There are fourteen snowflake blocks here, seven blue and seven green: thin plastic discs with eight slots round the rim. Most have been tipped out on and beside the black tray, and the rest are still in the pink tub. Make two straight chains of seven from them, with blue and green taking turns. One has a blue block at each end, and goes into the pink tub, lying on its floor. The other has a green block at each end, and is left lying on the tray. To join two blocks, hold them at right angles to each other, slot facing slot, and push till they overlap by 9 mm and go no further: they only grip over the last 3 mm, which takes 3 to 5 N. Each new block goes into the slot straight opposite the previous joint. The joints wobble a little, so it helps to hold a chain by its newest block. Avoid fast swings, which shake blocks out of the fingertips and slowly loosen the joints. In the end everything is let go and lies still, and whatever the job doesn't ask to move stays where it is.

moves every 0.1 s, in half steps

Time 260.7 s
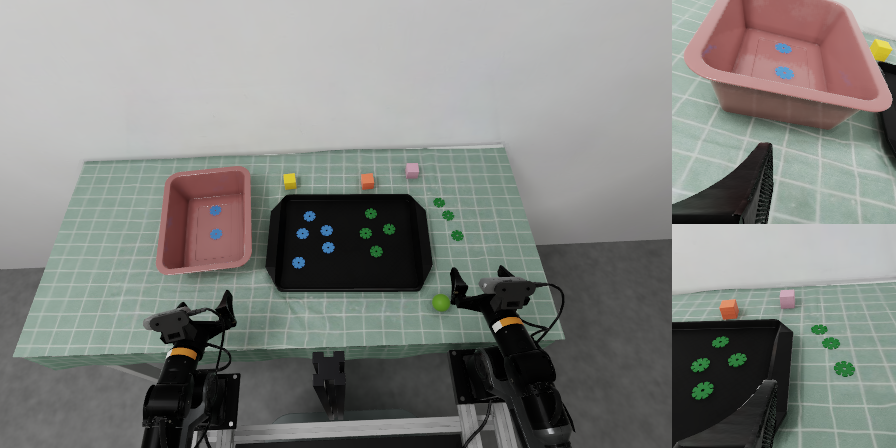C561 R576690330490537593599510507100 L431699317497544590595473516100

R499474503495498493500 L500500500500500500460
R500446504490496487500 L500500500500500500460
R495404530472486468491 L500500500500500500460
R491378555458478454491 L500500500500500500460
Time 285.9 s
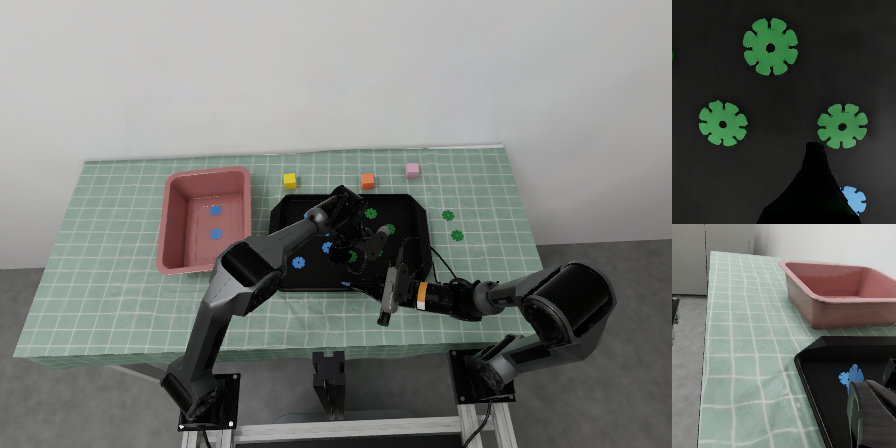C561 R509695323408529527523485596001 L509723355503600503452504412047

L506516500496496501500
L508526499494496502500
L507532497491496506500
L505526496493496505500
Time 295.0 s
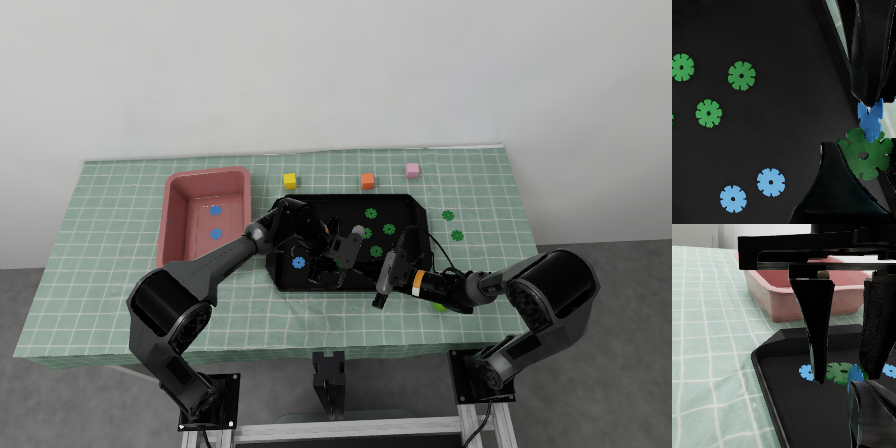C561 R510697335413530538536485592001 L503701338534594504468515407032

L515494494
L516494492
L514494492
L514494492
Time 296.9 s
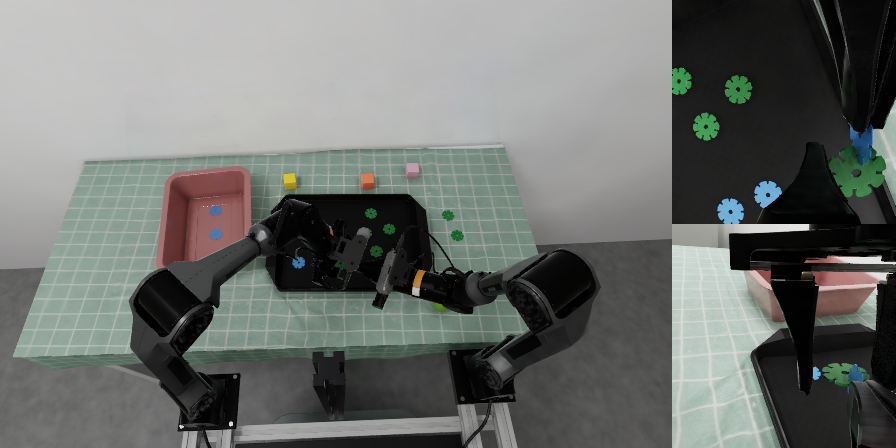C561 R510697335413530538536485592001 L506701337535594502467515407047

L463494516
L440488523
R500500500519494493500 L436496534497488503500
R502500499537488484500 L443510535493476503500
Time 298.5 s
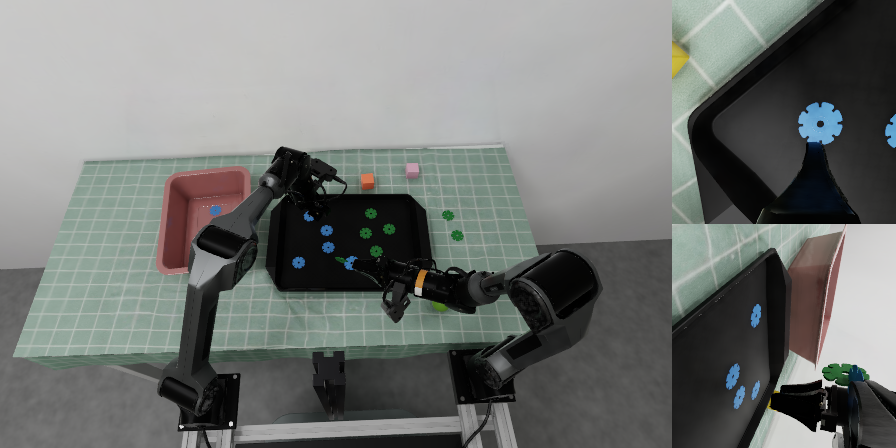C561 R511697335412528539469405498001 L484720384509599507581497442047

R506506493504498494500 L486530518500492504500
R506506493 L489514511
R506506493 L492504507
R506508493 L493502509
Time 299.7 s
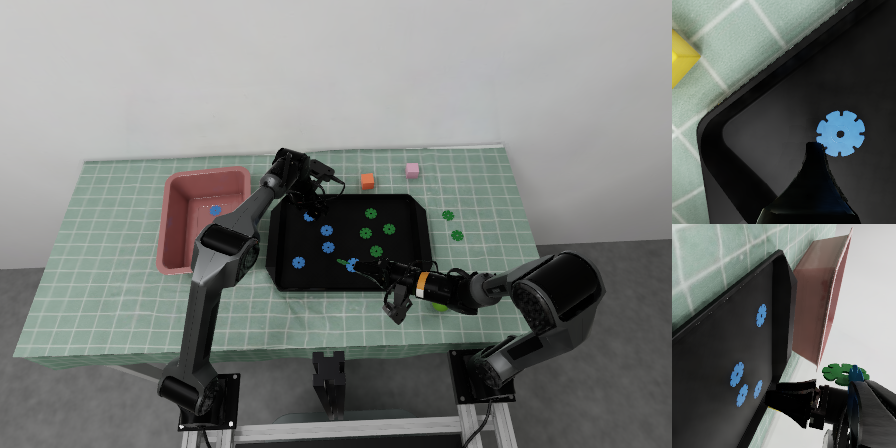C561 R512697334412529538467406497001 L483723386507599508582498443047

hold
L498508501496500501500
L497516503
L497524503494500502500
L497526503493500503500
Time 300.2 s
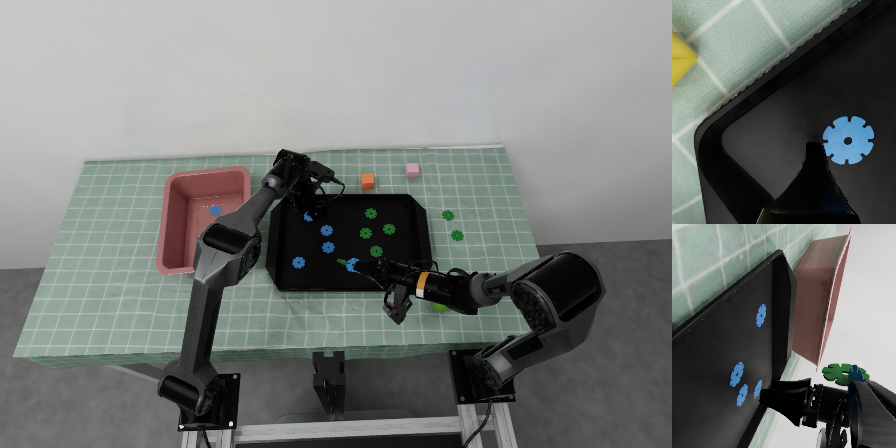C561 R512697334412529538467406497001 L482726387506600506583498444047

L498532501494500502500
L497536499
L499530498
L499524498
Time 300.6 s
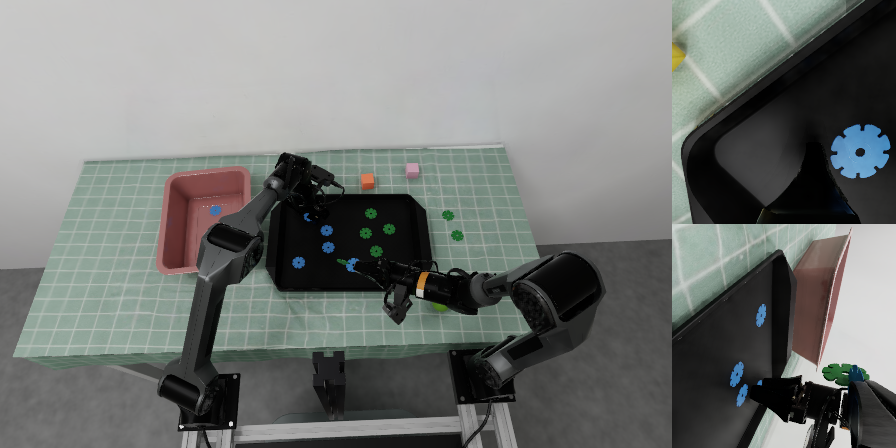C561 R512697334412529538467406497001 L482730387506600504583498444047

L500520500
L499524498
L499522498
L499522498
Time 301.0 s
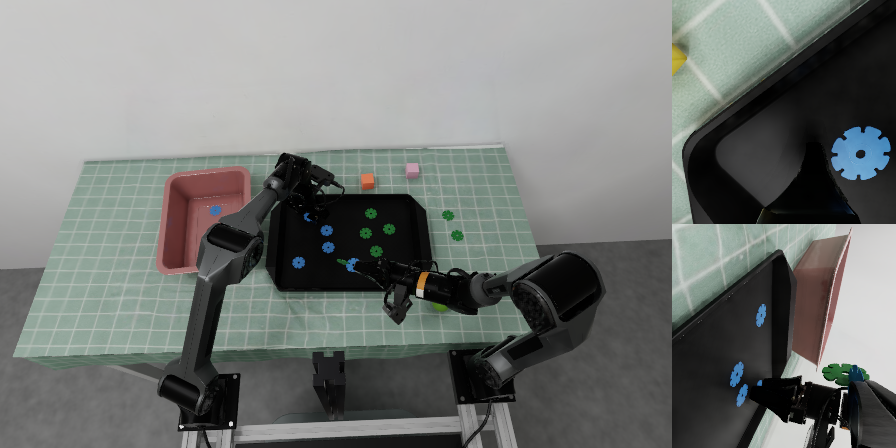C561 R512697334412529538467406497001 L482730387506600505583498444047

L499522498498500501478
L499522496498500501478
L500522494496502501489
L503522490494502502494
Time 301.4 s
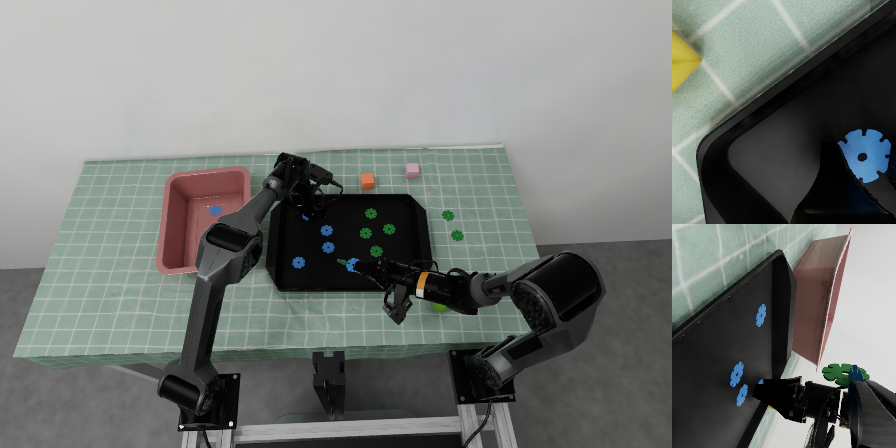C561 R512697334412529538467406497001 L481730388505600507583499444031

L503520490494502502494
L503520490494502502494
L503520490496502501504
L503520490
L503520490
L503520490
L503520490
L503520490
L503520490
L503520490
L503498490
L503478490
L504462477499516498500
L508444465505532496500
L514432447514556492500
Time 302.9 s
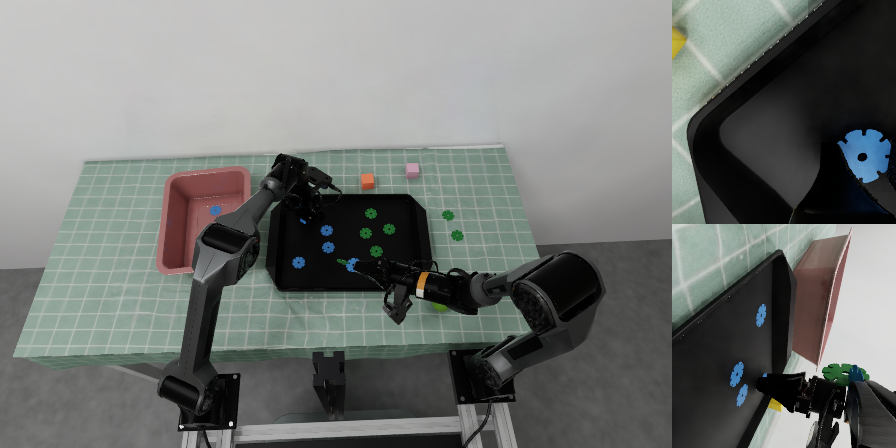C561 R512697334412529538467406497001 L480728384505600504578499437031

L523424439521570488500
L531428432526578483500
L534432429528582483500
L534438427527582481500
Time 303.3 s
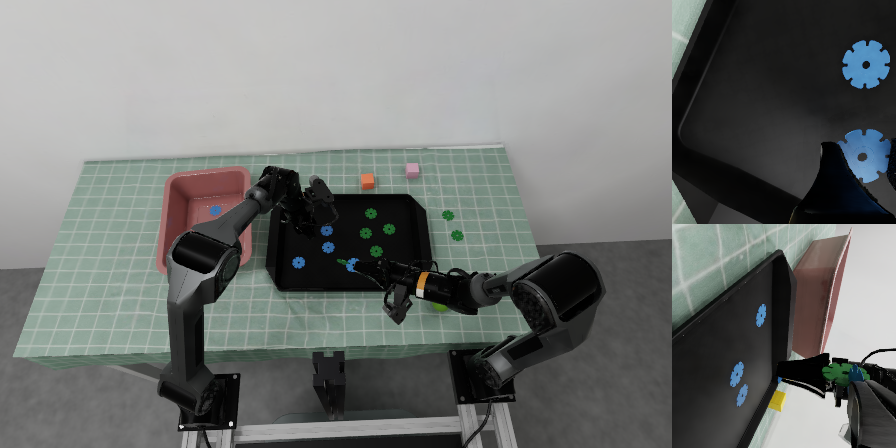C561 R512697334412529538467406497001 L482719371516598510545501411031

L533440425528582483500
L532442423528582483500
L534442422526582483500
L536444422526582483500
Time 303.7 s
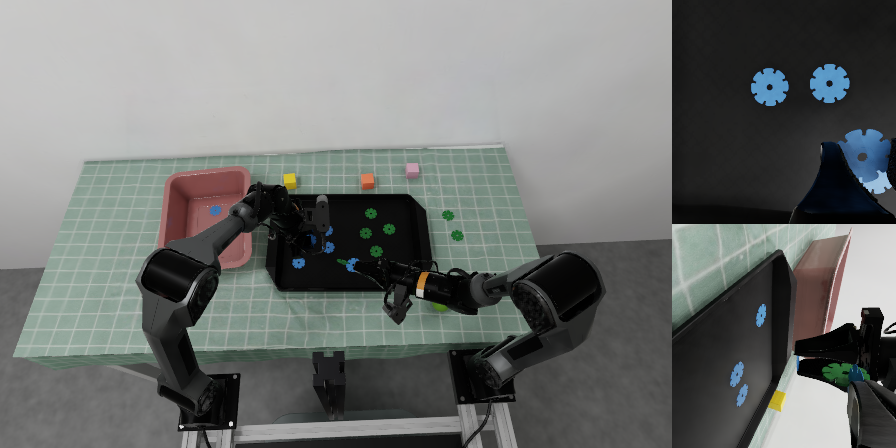C561 R512697334412529538467406497001 L485712358529595511502510401031

L538444421526580483500
L541450430522568485500
L543454440518556486500
L539462457507534491500
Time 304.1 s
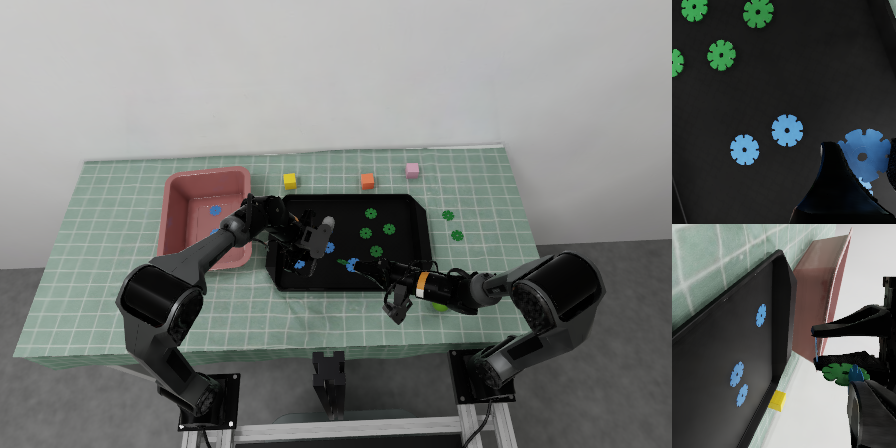C561 R512697334412529538467406497001 L490707348539592508469522407031

L535468469500520496500
L525474482497510497500
L520476490499506496500
L513480495
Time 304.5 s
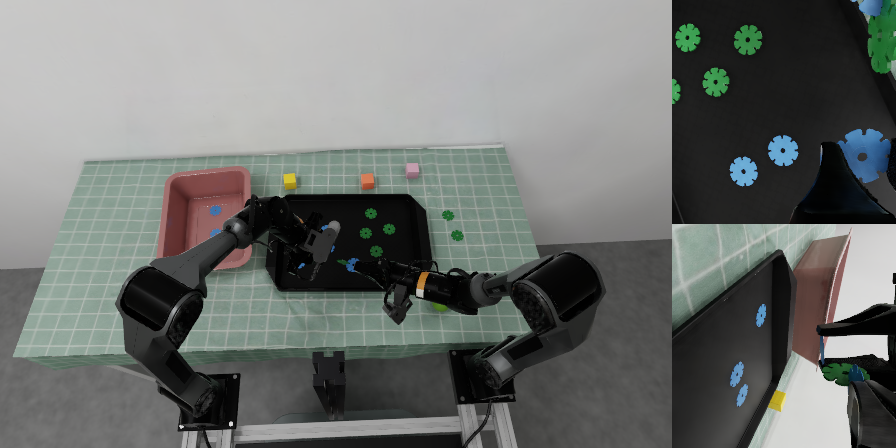C561 R512697334412529538467406497001 L493705345540592506464521409031

L511482496
L509482496
L509482496
L507486497
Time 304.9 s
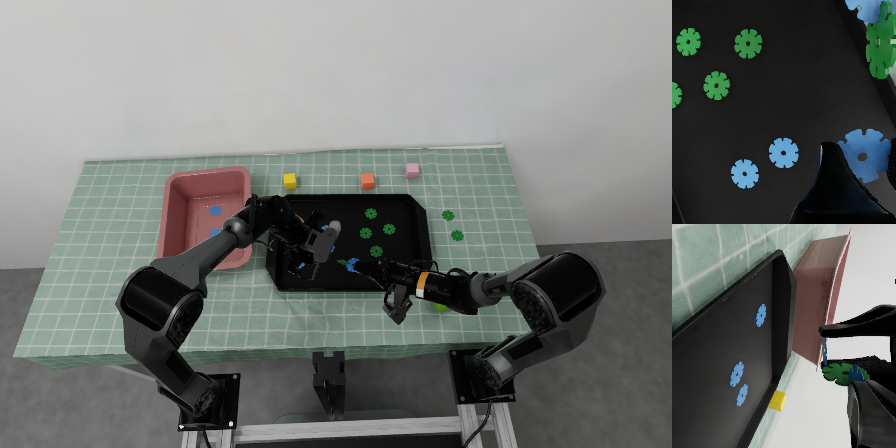C561 R512697334412529538467406497001 L493705345540592505463521409031

L506488498
L504492499
L504494499
L502496499
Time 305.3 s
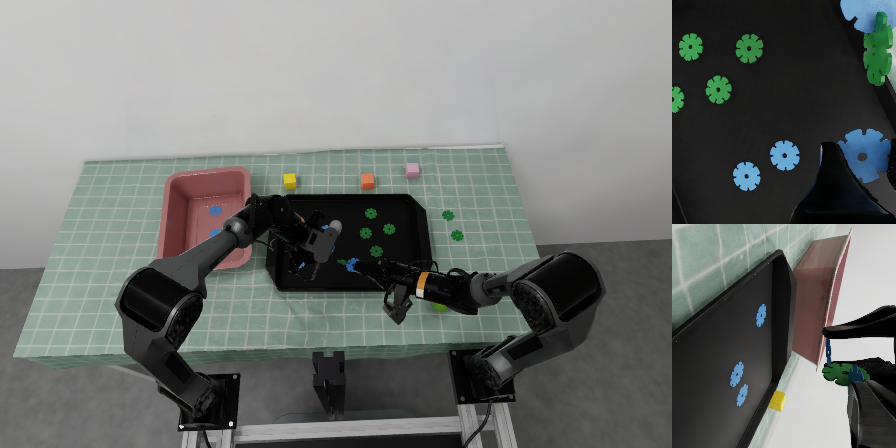C561 R512697334412529538467406497001 L494704344540591505463521410031

hold
hold
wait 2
L502500495497496499500
L505500491494494496500
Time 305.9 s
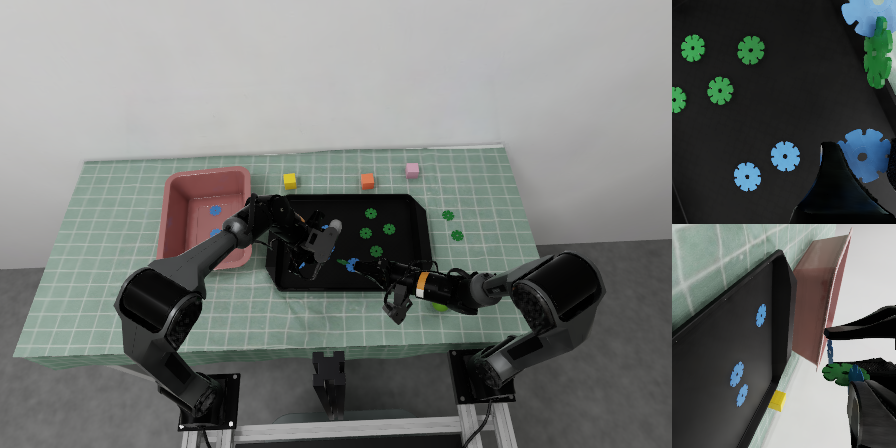C561 R512697334412529538467406497001 L494703344541591505464521409031

L508500486492492497500
L509502484491494495500
L509504484493496498500
L509504486494498500500
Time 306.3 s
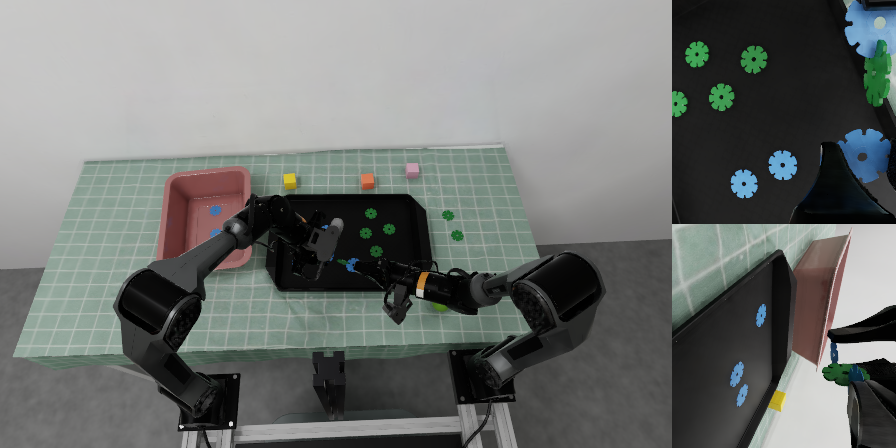C561 R512697334412529538467406497001 L496702343544590504468520407031

L508504488493500503500
L505504491493502503500
L504504494495502504500
L503506497495502504500
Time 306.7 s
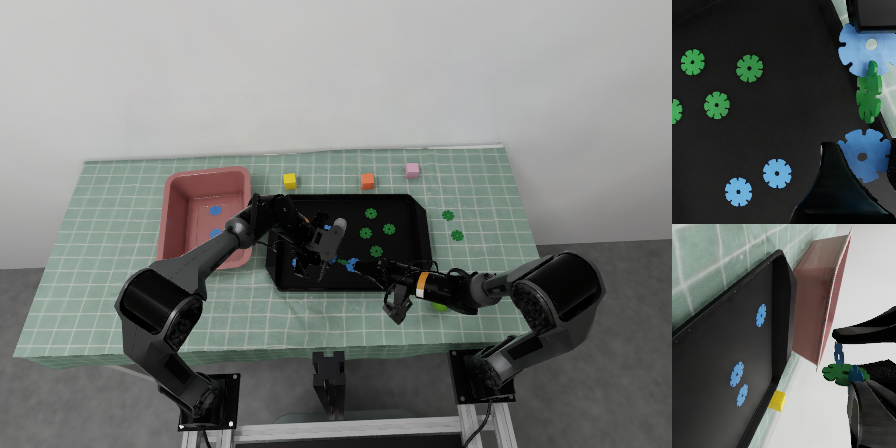C561 R512697334412529538467406497001 L498701342544590502468517407031

L501510497
L497510499
L496512500
L496512500
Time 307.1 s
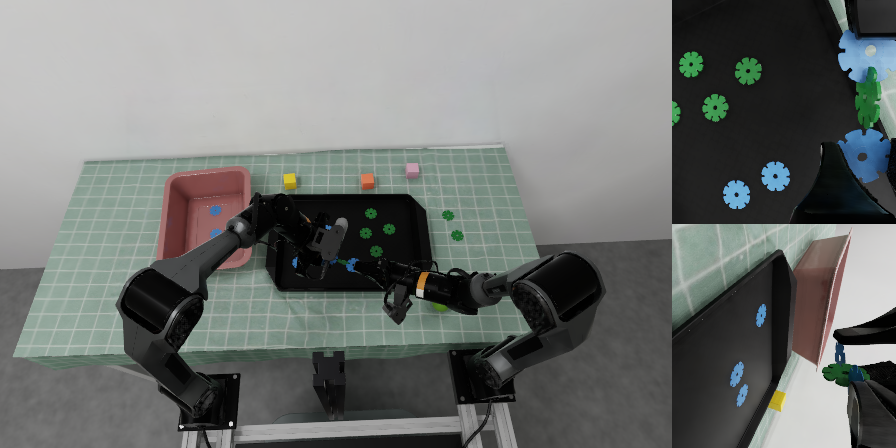C561 R512697334412529538467406497001 L498701341544590501468516407031

L496512500
L496510501
L498506501
hold
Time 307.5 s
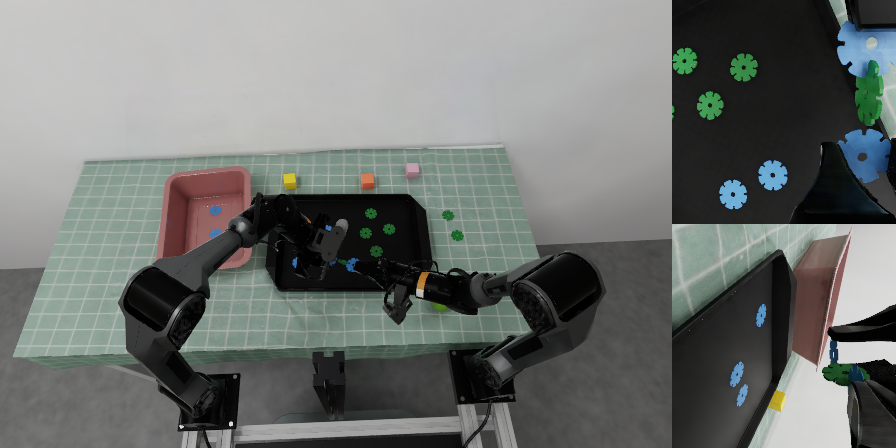C561 R512697334412529538467406497001 L498702341542591500467515407031

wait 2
L502498499
hold
L503498497
L505498496
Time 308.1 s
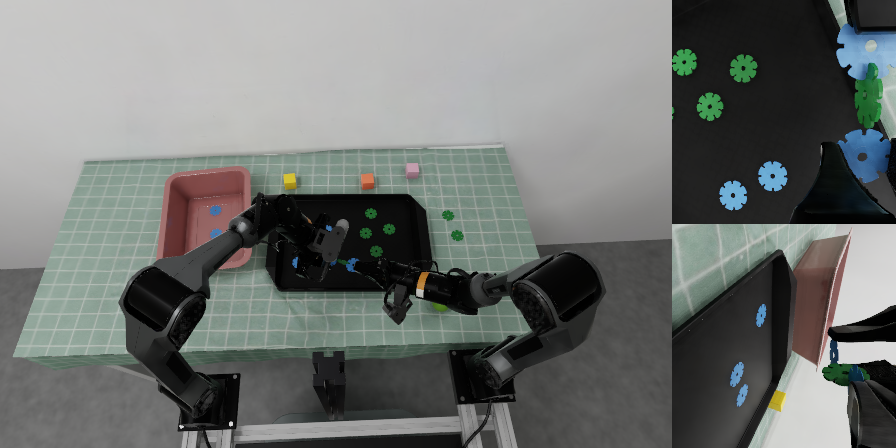C561 R512697334412529538467406497001 L498702341542591500467515407031

L506498498
L506496498
L504496500
L506496498498500501500
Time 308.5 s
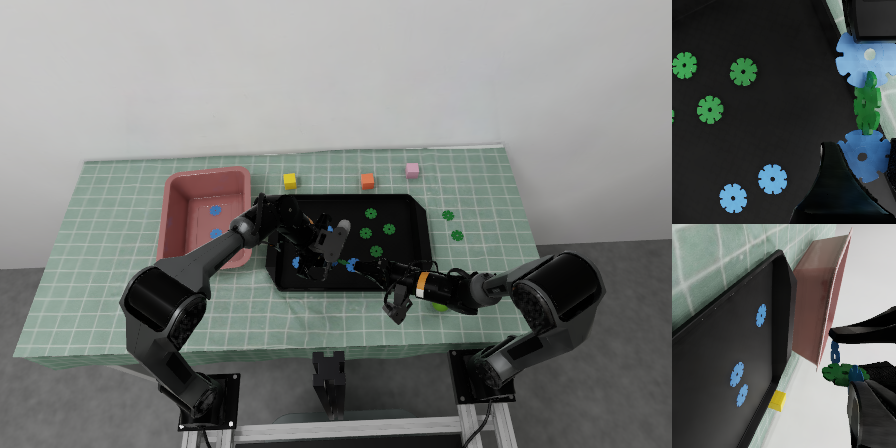C561 R512697334412529538467406497001 L499702341542591500467515407031

L504498499
hold
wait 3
L504498499
L509496496
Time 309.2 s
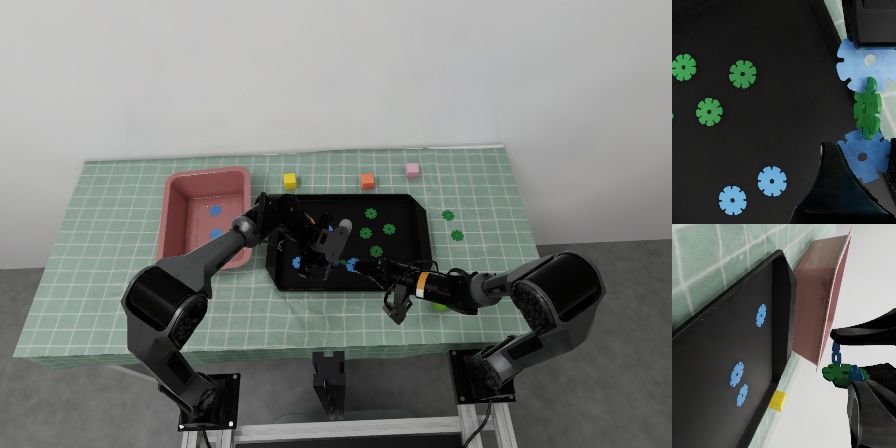C561 R512697334412529538467406497001 L500701341542591499467514407031

L511496496
L513496495
L512496493
L514494492
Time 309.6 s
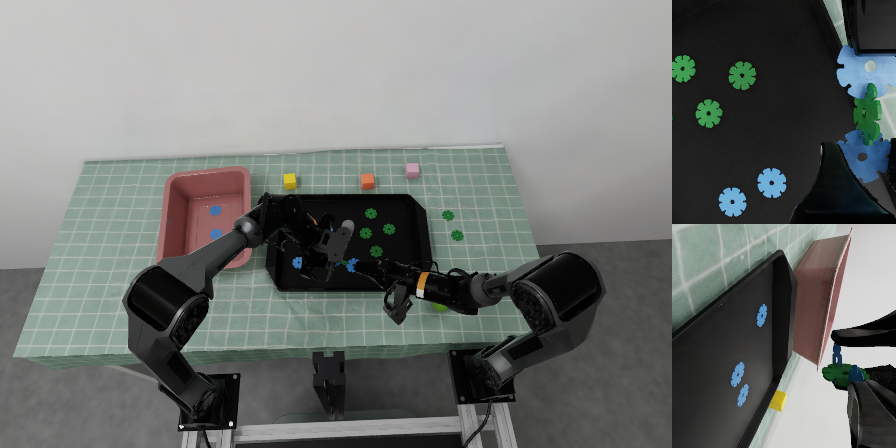C561 R512697334412530538467406497001 L501701340541591499467514407031

L513494495
L511494496
L511494496
L511494496
L511494496
L511494496
L509494496
L509496496
L509496496
L507496497
L506496498
L502498499
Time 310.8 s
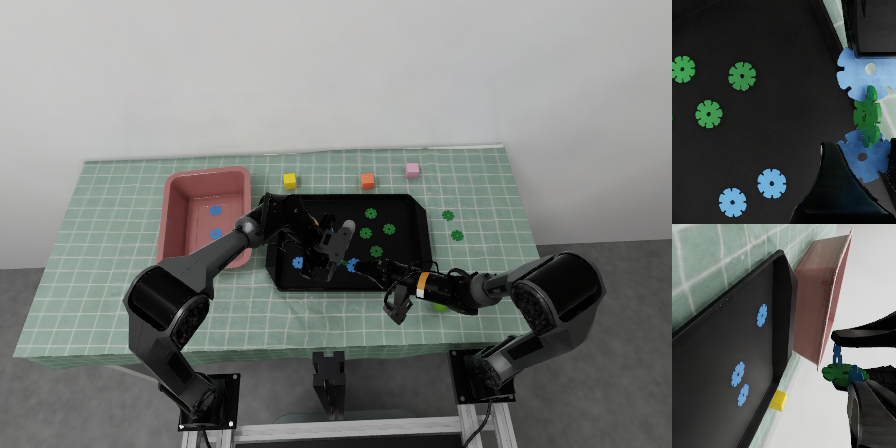C561 R512697334413530538467406497001 L501701340540592499467514407031

L502498499501502497517
L502498499501502497517
L498500501501500497510
L487502510
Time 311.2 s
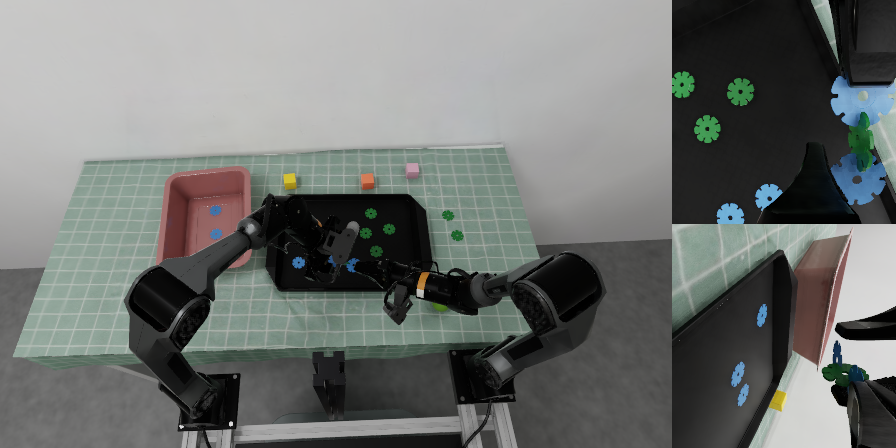C561 R512697334413530538467406497001 L504700338543590498467513407047

L481504512
L482504509
L457500517
L434498524
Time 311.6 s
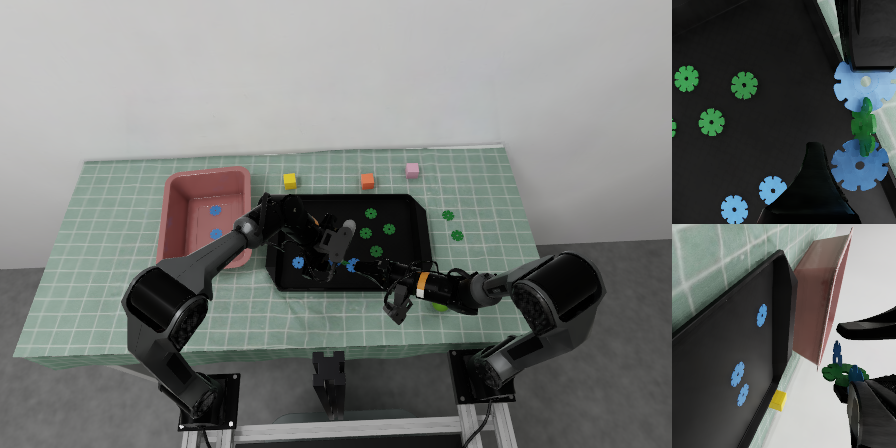C561 R512697334413530538467406497001 L500700340543590499467515407047

R500496500482506509500 L443500542501496504500
R500494500463512516500 L467502552501492502500
R502488499438520529500 L501500585500476504500
R504484499421526535500 L524504615498464507500
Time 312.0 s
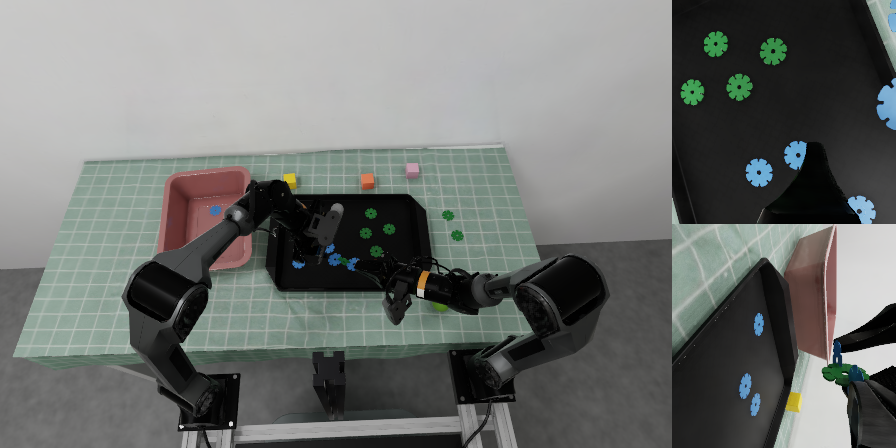C561 R512696334413529539478405521001 L497699352542590505474517405047

R505482496410528539500 L545512626494454511500
R505482496406528541500 L559520623492452512500
R506484498406530541500 L583538586486450514500
R506484500406530541500 L604554552484450515500
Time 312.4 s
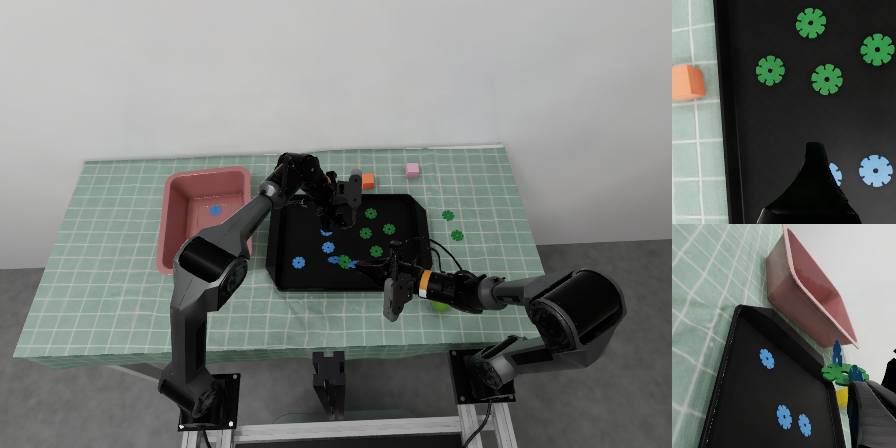C561 R513692333412529538505426568001 L508702372535593512499513401047

R507484502406530539500 L606572497481450518500
R507482502406530539500 L601582456480450521500
R507484502419528534500 L578582435482456520500
R507488502432524529500 L560576429484462519500
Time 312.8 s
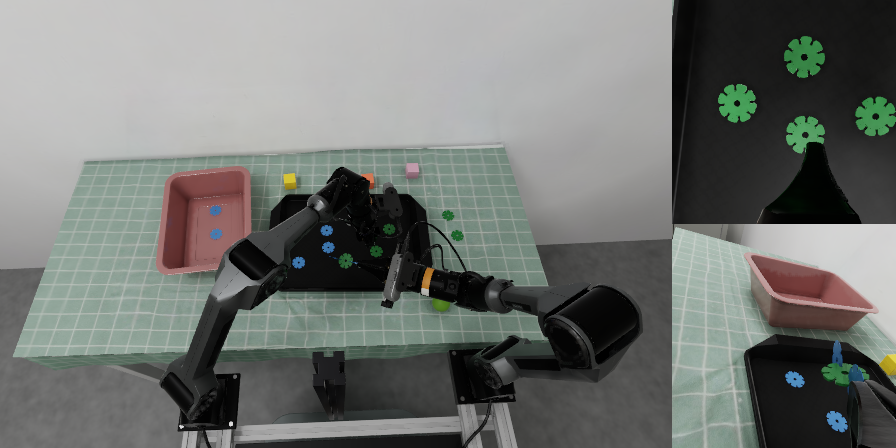C561 R513689333412530538530472591001 L524715365522597509523504403047

R505494502460516518500 L534560450489476515500
R503498503480508508500 L517550467494486511500
R503498503 L506530487497494508500
R503498503 L500516496
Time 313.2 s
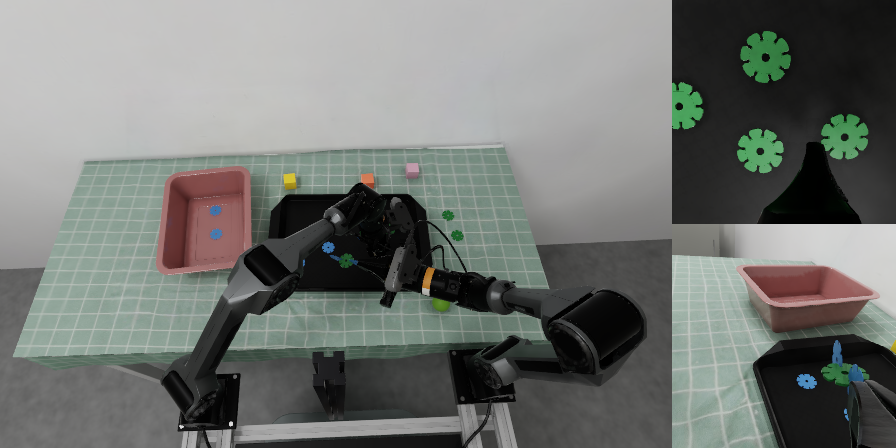C561 R513688333413530538535486592001 L527722359517598506530501405047

R503498503 L499510498
R503500503 L500506500
R501500504 L500504500
L500504500
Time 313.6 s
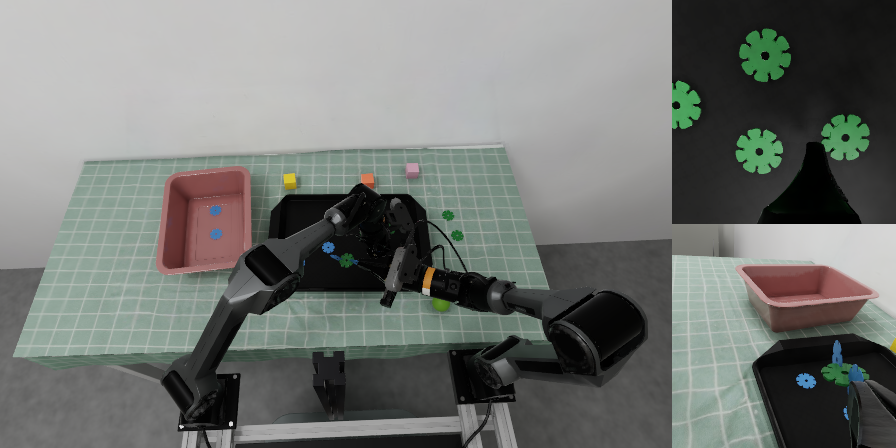C561 R514688333413530538536486592001 L527723359516599506530501405047

hold
hold
hold
hold
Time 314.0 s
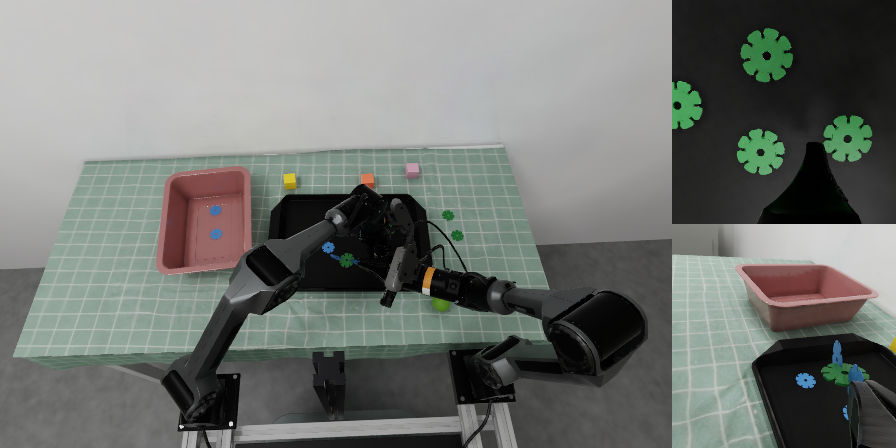C561 R514688333413530539536486592001 L527723360515599507531502405047

hold
hold
L507510502499500498460
L513518506497500497460
L518524508497502497468
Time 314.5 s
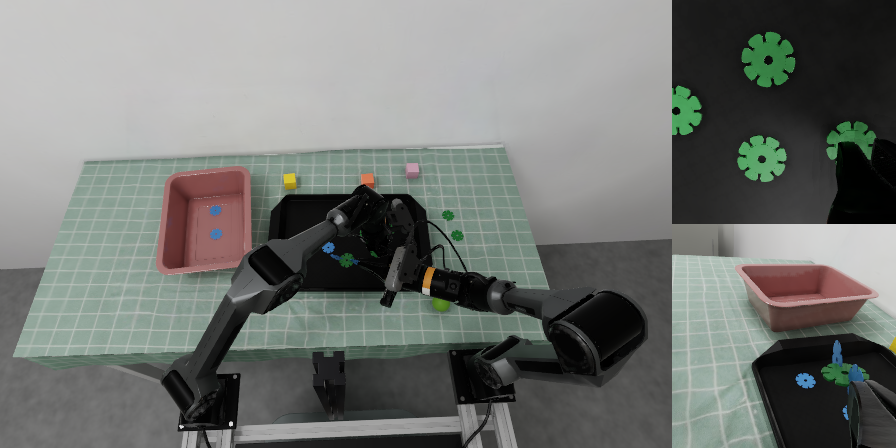C561 R514688333413530539536486592001 L528725361515599507531502405007

L518526508495502498488
L512524504
L506522500
L504520499
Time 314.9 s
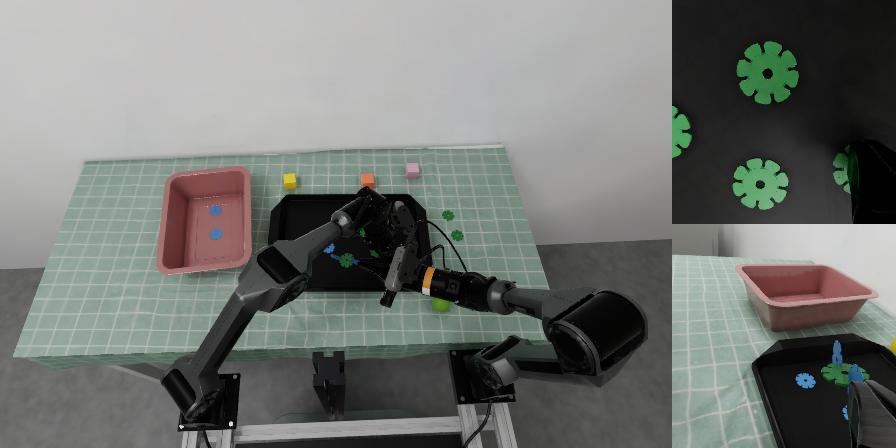C561 R514688333413530539536486592001 L530729361515599505531500405000

L502518499
L503522501
L504526499
L502524499
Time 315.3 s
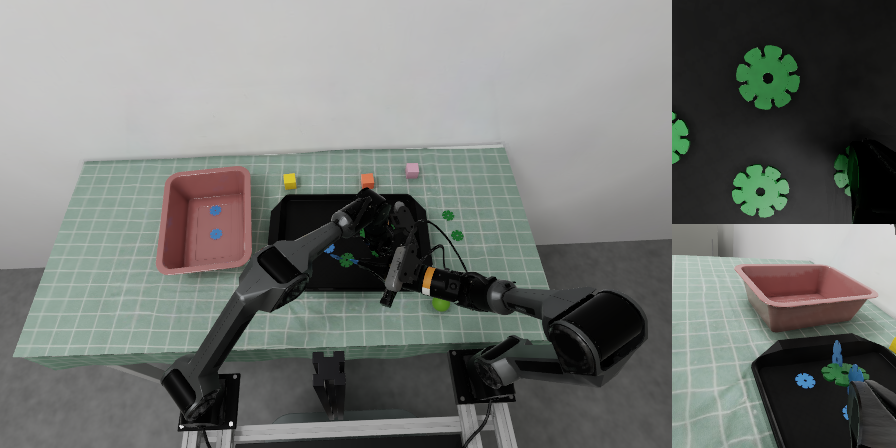C561 R514688333413530539536486592001 L530730361516599505530500405000

L499524498
L492524490
L485524482
L475524475
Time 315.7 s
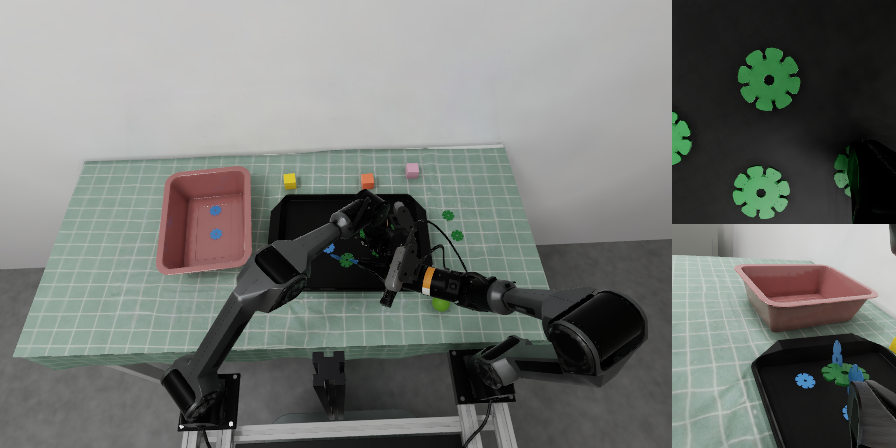C561 R514688333413530539536486592001 L530730361518598507531501405000

L469524469494500502500
L463524465493502503500
L460524464493502503500
L460522464494502502500
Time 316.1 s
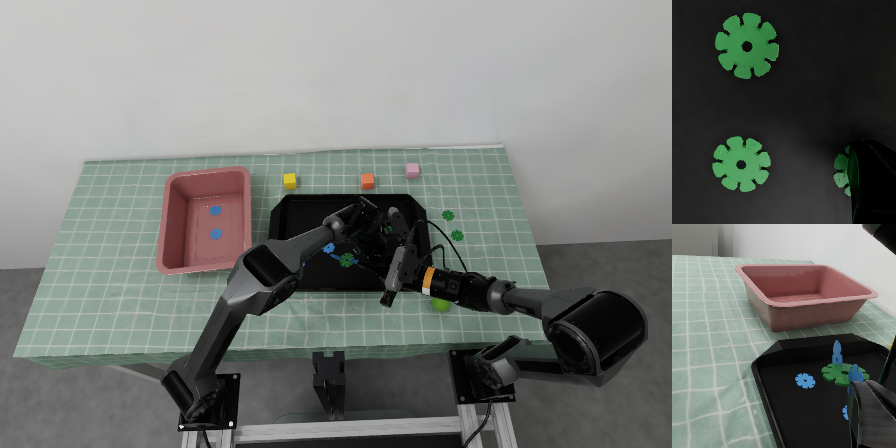C561 R514688333413530539536486592001 L527730357518598507530501405000

L460522464494500502500
L462522468495500504500
L465522471493500505500
L472516479493500505500
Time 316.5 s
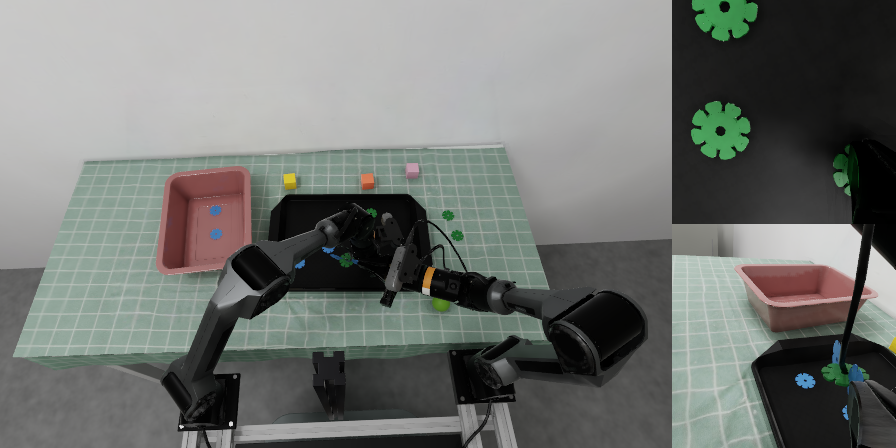C561 R514688333413530539536486592001 L523730353518598507530501405000

L479512485495500504500
L482496488494500502500
L486482491494500502500
L486472492494500502540
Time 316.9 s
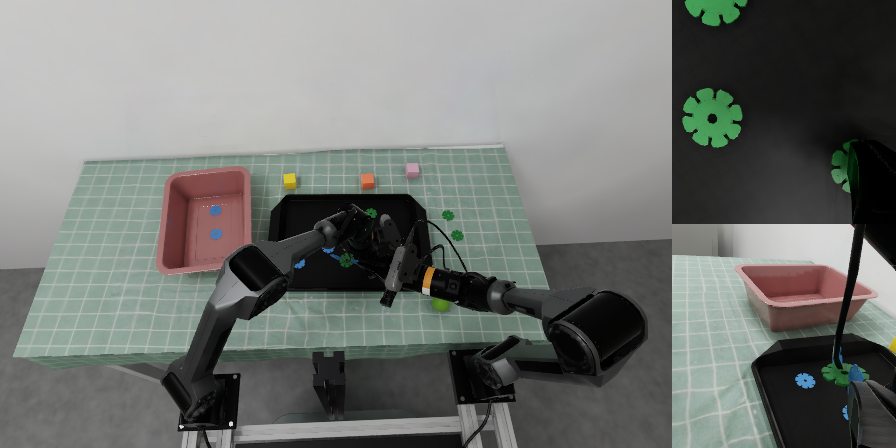C561 R514688333413530539536486592001 L521729352517598505530500405006

L490462495496500501540
L496458501499500498536
L498460505501498497516
L498472505501498497505
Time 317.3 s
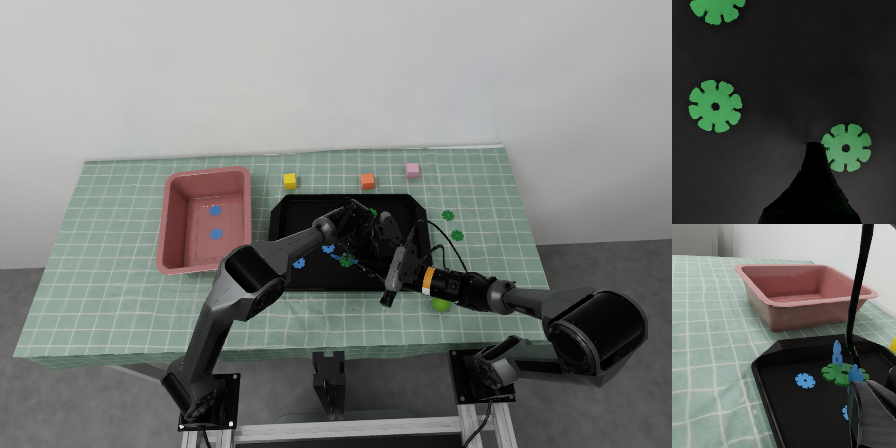C561 R514688333413530539536486592001 L521724351516599504529499404047

L498482505
L498488505
L498490505
L498490505
L498490505
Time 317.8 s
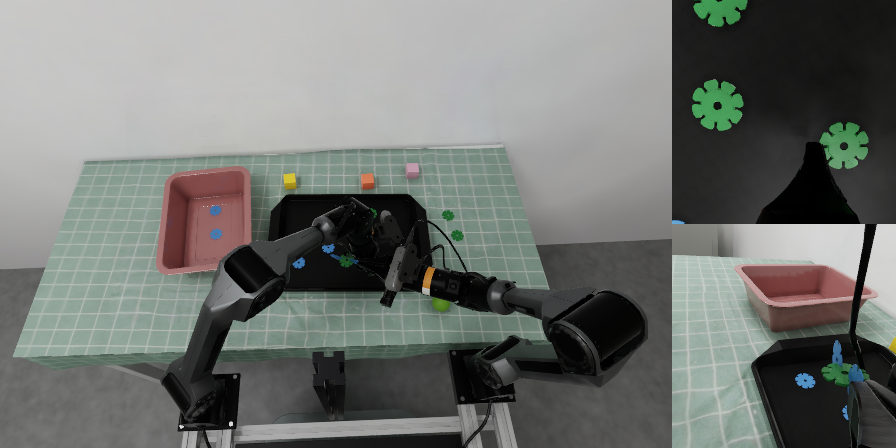C561 R514688333413530539536486592001 L521724351516599504529499404048

L498492505
L499494503
hold
hold
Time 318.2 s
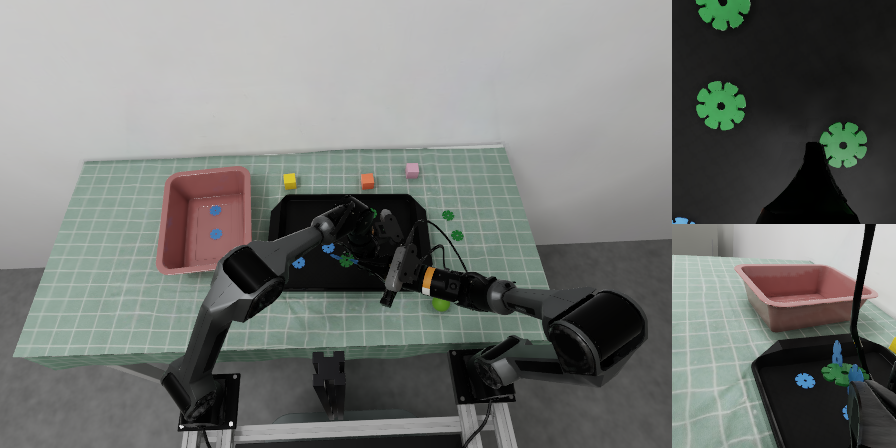C561 R514688333413530539536486592001 L521723351517599504529499404048

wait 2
R506482487500496500500 L500500500501512502500
R509462473500492500500 L500498500503526503500
R513452461500488500500 L497496499507548508500
R513452456497486499500 L497498499509566512500
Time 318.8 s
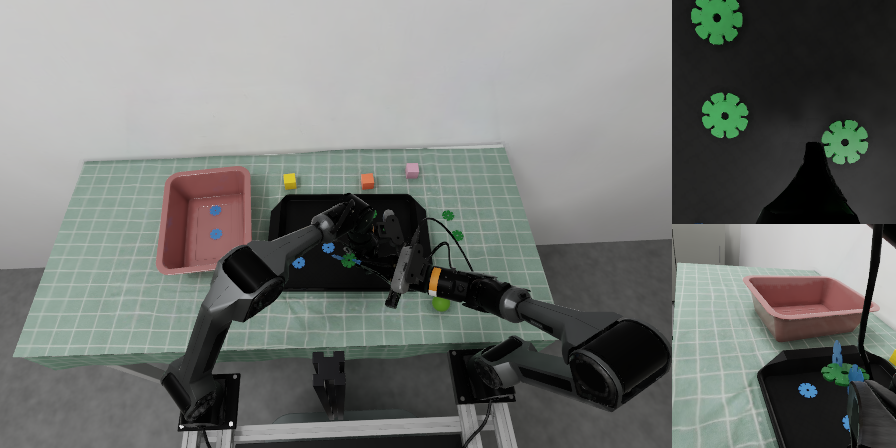C561 R515681329411528536533484593001 L521721352516599504515502401048

R509472468497490497500 L497504497510576515500
R504490483497496497500 L493512498511578517500
R504502494 L492518497509574518500
R502502499 L496518495508570516500
